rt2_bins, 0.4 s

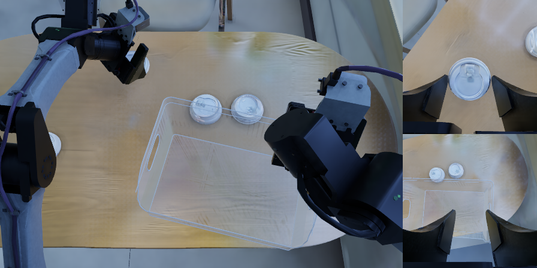R 259 -158 285, 80 -12 -59, -19 -98 -6, 56. L 570 179 85, 47 -56 -69, -78 -62 -3, 81. Camera 0 10 848, 44 0 -90, 0 -100 0

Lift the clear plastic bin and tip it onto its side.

0 99 119 110 128 127 128 93 125 116 121 129 129 109 72
